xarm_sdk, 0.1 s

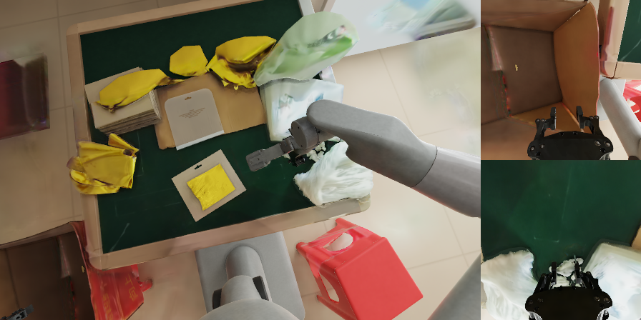R 383 -248 68, 0 -1 -100, 98 18 0, 28. L 144 562 93, 15 -27 -95, 11 -95 28, 35. Camera 284 -70 703, 19 -4 -98, -24 -97 -1
right.set_servo_cartesian([383.1, -248.0, 67.6, -180.0, 0.4, 100.4])
right.set_gripper_position(342)
left.set_servo_cartesian([144.5, 562.4, 92.9, 163.4, -6.4, 8.4])
left.set_gripper_position(427)

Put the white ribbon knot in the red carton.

right.set_servo_cartesian([380.4, -238.6, 90.0, -180.1, 0.2, 100.3])
right.set_gripper_position(0)
left.set_servo_cartesian([144.2, 562.5, 92.8, 163.5, -6.4, 8.4])
left.set_gripper_position(432)
